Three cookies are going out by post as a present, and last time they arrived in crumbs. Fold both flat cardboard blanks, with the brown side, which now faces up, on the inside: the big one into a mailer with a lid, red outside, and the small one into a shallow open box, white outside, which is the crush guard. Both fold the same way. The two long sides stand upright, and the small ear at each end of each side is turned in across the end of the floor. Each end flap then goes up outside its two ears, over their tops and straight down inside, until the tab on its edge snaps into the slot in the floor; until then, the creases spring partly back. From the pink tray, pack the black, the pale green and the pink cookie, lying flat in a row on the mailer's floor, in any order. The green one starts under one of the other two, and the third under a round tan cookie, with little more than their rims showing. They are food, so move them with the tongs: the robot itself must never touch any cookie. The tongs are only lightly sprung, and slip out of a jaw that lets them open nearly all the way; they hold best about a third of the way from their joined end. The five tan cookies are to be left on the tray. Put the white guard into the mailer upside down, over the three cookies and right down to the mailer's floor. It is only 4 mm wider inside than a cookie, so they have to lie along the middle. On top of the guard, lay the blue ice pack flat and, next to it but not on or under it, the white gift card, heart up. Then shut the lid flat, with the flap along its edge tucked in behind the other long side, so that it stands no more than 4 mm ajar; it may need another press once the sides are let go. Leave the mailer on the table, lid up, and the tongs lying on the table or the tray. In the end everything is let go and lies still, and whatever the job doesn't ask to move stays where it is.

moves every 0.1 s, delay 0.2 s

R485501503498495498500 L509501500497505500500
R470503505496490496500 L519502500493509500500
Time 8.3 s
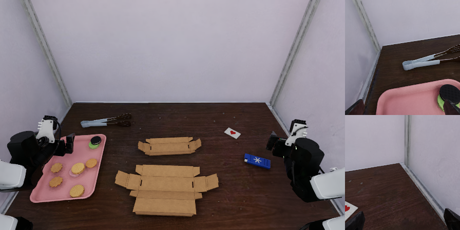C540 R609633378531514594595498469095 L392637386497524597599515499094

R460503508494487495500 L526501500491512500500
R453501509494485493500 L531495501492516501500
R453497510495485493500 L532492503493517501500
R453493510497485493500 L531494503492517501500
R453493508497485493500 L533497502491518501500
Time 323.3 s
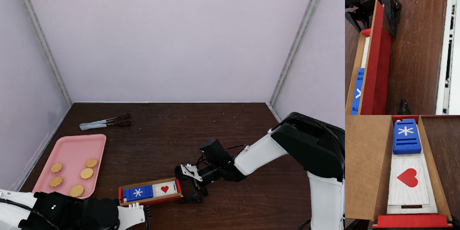C540 R504664339415550481480502598084 L476650310560570540520535408000

R498500500501500500482 L496500515500503498500
L493492527501503496500
L492488527501503496500
L495484524501505496500
R500500500501500500507 L497486520501506498500
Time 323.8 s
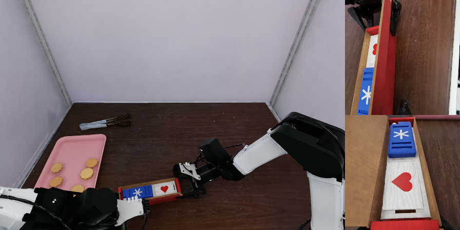C540 R503663340415550483481500598062 L475650317561568540522535409000

L495493524495505499500
L496495528490505498500
L497499527482505496500
L498504526478506495500
R502502494500497500500 L498510522477505496500
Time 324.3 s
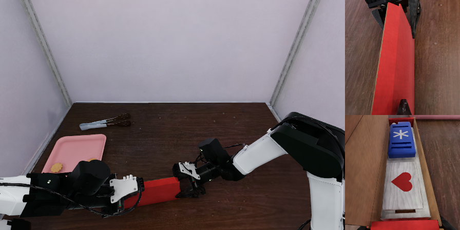C540 R502663341415550485483500599062 L472646327564567536522529407000

R502502494500496500500 L500513514476506495500
R502502494499497500500 L503509503483507496500
R502502494499497500500 L503504497489506496500
R502501494 L503500494494505497500
R502501495 L502499495496504498500
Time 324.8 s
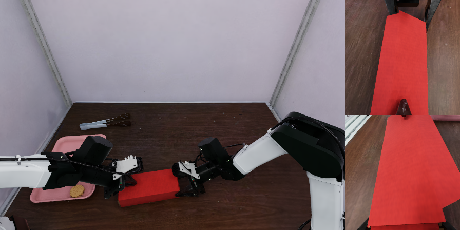C540 R502663341415550486483498598062 L470649337567571520524505403000

R501501496 L501500497497503499500
R501501497 L500500498498502500500
R501500498498500500531
R501500499498500499531
R501501500499501499522
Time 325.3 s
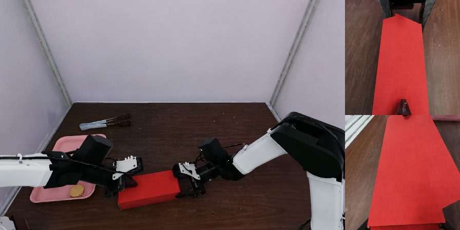C540 R502663340415550484480499598066 L471649336569571516520502402000

R501501503
R500500504
R500500504
R497496509506503496500
R493491513511503492500
R490484513516503493500
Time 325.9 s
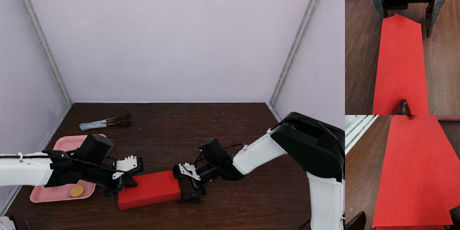C540 R503663339415550481479500598092 L471649336569571514520501402000

R487475513519502498500
R488470512520502502500
R491474512516502503500
R492478511514502503500
R493479510513502503500
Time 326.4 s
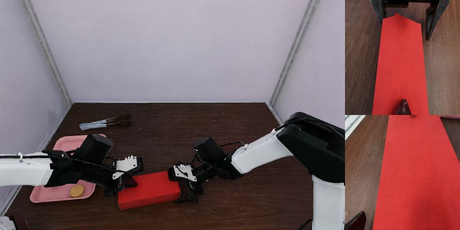C540 R500661339419557488479491597092 L471649336569571514520501402000

R492477510514502504500
R492474509515502505500
R492474509515502506500
R493477509513502505500
R495481508511502505500
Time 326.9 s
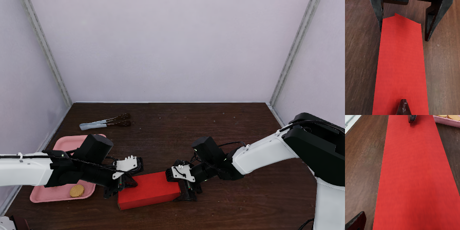C540 R499659340419558493479482596092 L471649336569571514520501402000

R496483508509502504500
R497484508508502504500
R497483507507502504500
R497483507507501504500
R497483507506501504500
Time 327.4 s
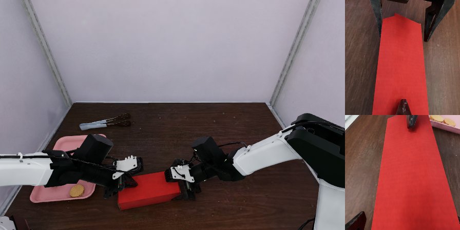C540 R498658340419558496479477595092 L471649336569571514520501402000

R497485506506501504500
R498490505504501503500
R499497503
hold
R501503500
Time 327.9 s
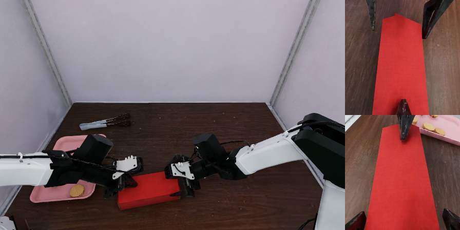C540 R497653342416555501481470594092 L471649336569571514520501402000

R501503500
R501503499
R501502499
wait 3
R499501499 L500501501499501500500
R497501498 L500501502
R498502496
R498502495
R499503495497501499490 L501498500
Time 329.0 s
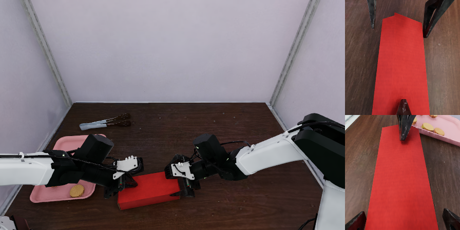C540 R497653342416555501481470594092 L471650336568572514520501402000

R500504495496501499490 L501497500
R501504495493502499483 L501497499
R501505495491502498490 L501496498501501499500
R502505494489502498486 L502496498
R502505493488500498489 L501497497502501499500
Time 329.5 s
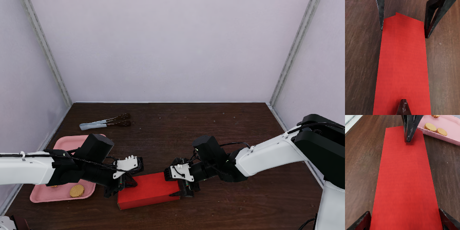C540 R497654340417555500481471594078 L471650336568572514520501402000

R501503494490500498485 L500498497
R500502495493499499491 L499500497
R499502496494499499494 L499501497
R499501498495499500500 L499501498
R499501498495499500500 L499501498
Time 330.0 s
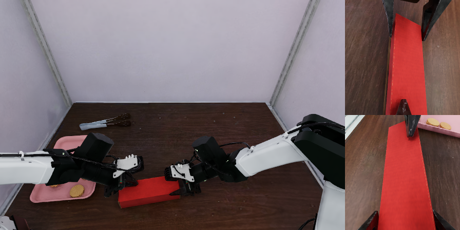C540 R498655339418557498483478596061 L472649336570571514519501402000

R499501498495499500500 L499501498
R499500498495499500500 L499501498
R498501497496499500500 L499502497
R498501498497499500500 L499502498
R498501499 L499502498
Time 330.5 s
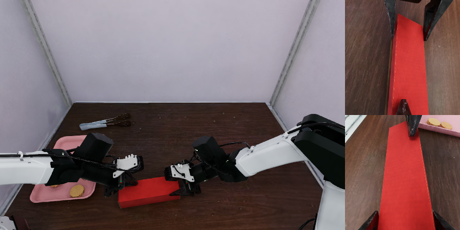C540 R498655338418557497482480596060 L471648336569571515519502402000

hold
hold
hold
hold
L500503502
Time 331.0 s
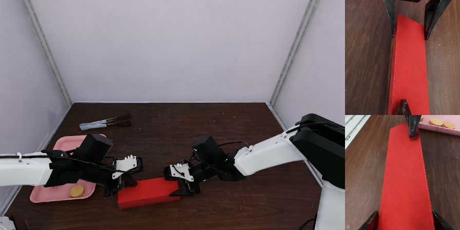C540 R497655338418556494482483597060 L471649336569571515519502402000

L500505504
L500508505
L499510506
R500500501498500499500 L498512508498500500500
R500500502495500499500 L497513509497499501500
R500499502493500498500 L496513510497499501500
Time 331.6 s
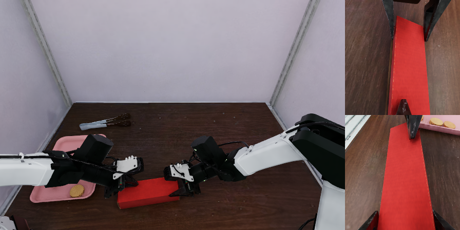C540 R497655338418557494482484597060 L472649336570570515518503402000

R501499502491500498500 L496512509497499501500
R501498502494500499500 L496515508
R501499501495500499500 L495520507498499502500
R501499500497501500500 L495524505498498503500
L494526504498498503500
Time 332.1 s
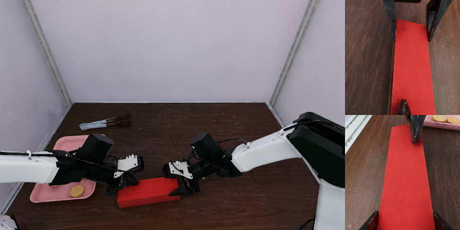C540 R497656338419558490481490598060 L472651338571569514517502402000

L492524502497498504500
L490523501496497505500
L489520501495497506500
L488518500495497506500
R501500500499501500517 L488518500495497507500
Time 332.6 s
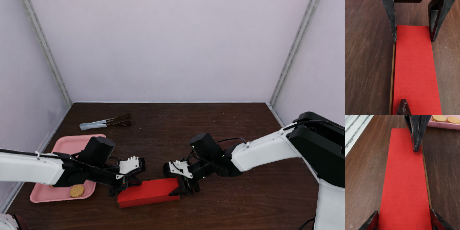C540 R497656338419557489481492598060 L474654339574566514516503401000

R501500500499501500517 L488518500495497507500
R501500500500500500511 L489517500495497506500
L490514499495498505500
L491514499496498505500
L491514499496498506500
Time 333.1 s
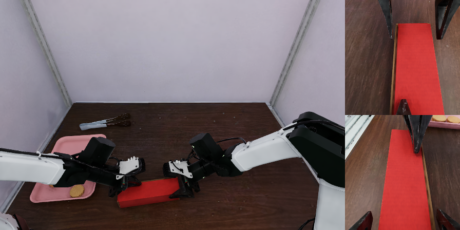C540 R497655338419557488481493598076 L473655340573566514516503401000

R501493500 L491514499496498506500
R501485500 L491514499496498506500
R501478500 L490505499496497506500
R500470501 L490496498496497506500
R499470502 L491492499497497506500
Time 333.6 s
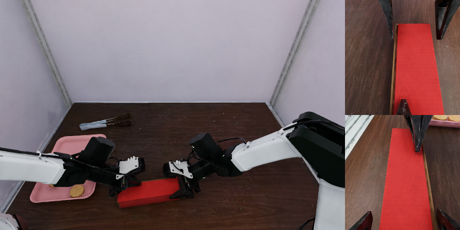C540 R497656338419558488481494598076 L473655340574566513516502401000

R498475503502500502500 L492489499497498505500
R498483502 L495488500498499503500
R499488502 L499485501
R498487503 L501482502
R497487503502500502500 L503479503
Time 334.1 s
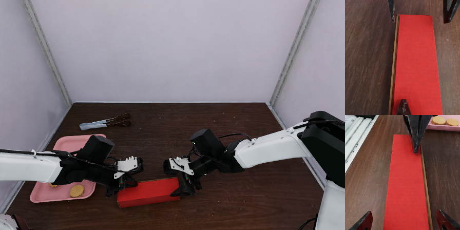C540 R498651337420558488481495598076 L470655339569571513519500402000

R497487503503500502500 L504480504
R497489503503500502500 L506480506502500497500
R499494502 L507480507503500496500
L508479507504500496500
R500502500 L508479507504500495500
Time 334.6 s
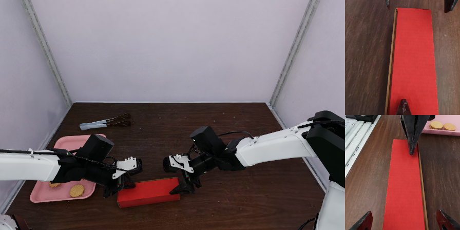C540 R497648338419557488481493598076 L468655338566574511519498402000

R500503500 L508479508504500495500
R501502500 L509480507504501495500
R500502500 L508485506503501496500
R500502500 L505492503501501497500
R500502500 L502498500
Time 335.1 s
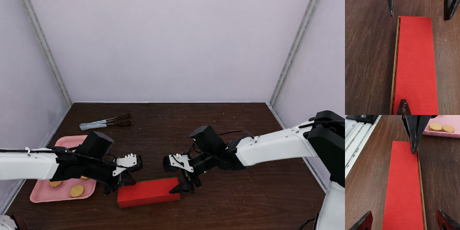C540 R497648338419557488481493598076 L470651339568572513519500402000

R500502501
R500502500 L501500498
R500502500 L502500498
L501500498
hold
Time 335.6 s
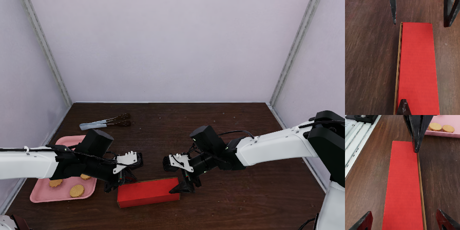C540 R497648338419557489481493598076 L470650340569571514519500402000

hold
hold
hold
R518489502 L483489497501500500538
R535477505 L465476495501500500538
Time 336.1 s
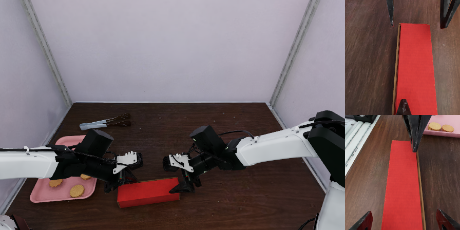C540 R497648338419557489482492598076 L470649340569571513519499402000

R551465506 L449465491500500501540
R560459504 L442464484499501502540
R544476493496496499500 L460482480495504504535
R527497485493495497500 L479497480493505504518
R512512482492494496500 L494508481492506504500
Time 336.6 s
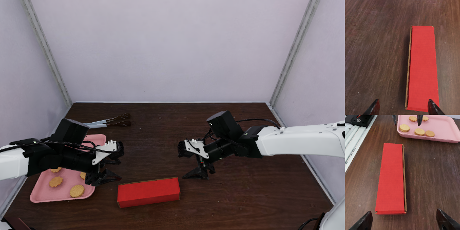C540 R510634345417556496486486598076 L457636342571567521524505403066

R506513484493495497500 L498510486493504503500
R504510487494496499500 L499507491495503502500
R503509489494497499500 L500506493496502502500
R502508491495498500500 L500504495497502502500
R502508493496499499500 L500502497
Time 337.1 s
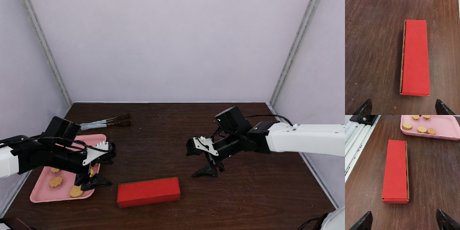C540 R514633343418557492483489598076 L453637338570570515520501402075

R501506496
R500503499 L502498500
L502498500
L501498501
hold
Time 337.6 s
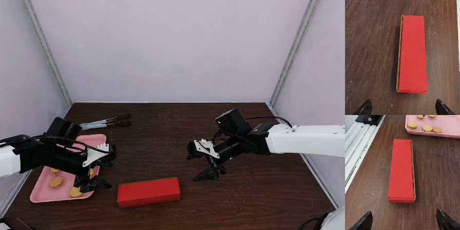C540 R515635341419557489482492598076 L453637337569571513519500402075

hold
hold
hold
hold
hold
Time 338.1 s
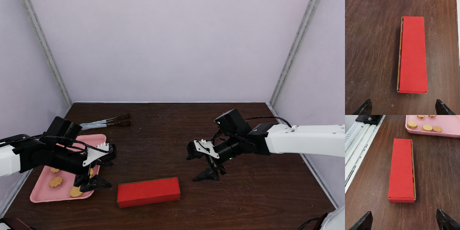C540 R515635341419557489482493598076 L453637337569571513519500402075

hold
hold
hold
hold
hold
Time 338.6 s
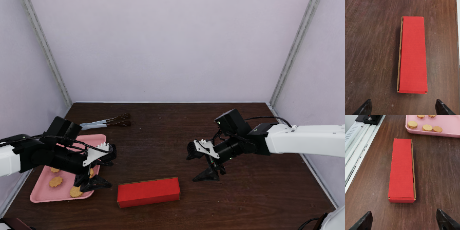C540 R515635341419557489482493598076 L453637337569571513519500402075

hold
hold
hold
hold
hold
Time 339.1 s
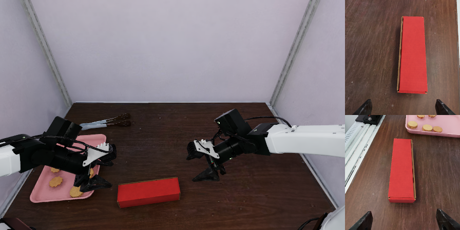C540 R515635341419557489482493598076 L453637337569571513519500402075

done
